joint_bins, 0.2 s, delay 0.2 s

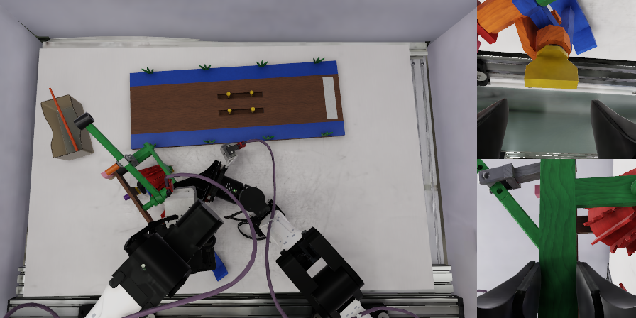R joints 40 136 62 76 -27 97, 344 130 101, 38 92 6, -6 9 -99, 28. L joints -43 99 99 -89 0 -50, 188 90 191, 0 -1 -100, 12 -99 1, 62. Camera 310 -6 841, 13 -1 -99, 0 -100 1

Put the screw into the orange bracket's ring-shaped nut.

128 128 128 128 128 128 1 128 128 124 131 128 130 166
